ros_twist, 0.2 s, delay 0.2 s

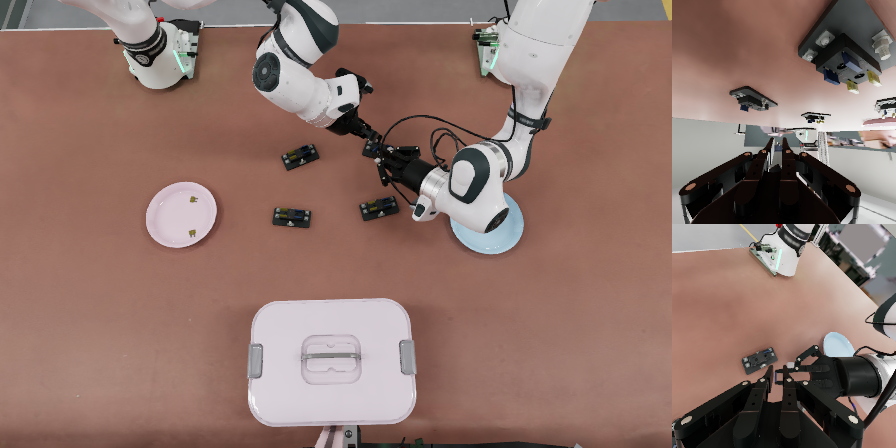R 315 95 146, -12 60 -79, 68 63 37, 18. L 334 111 95, -66 -64 -39, 69 -72 0, 16. Camera 869 28 1034, -35 -3 -94, -1 100 -2

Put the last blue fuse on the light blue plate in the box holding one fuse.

right_twist: {linear: {x: 0.000, y: 0.000, z: 0.000}, angular: {x: 0.00, y: 0.00, z: 0.00}}
right_gripper: {position: 0.018}
left_twist: {linear: {x: 0.004, y: -0.003, z: 0.001}, angular: {x: 0.00, y: 0.00, z: 0.00}}
left_gripper: {position: 0.000}
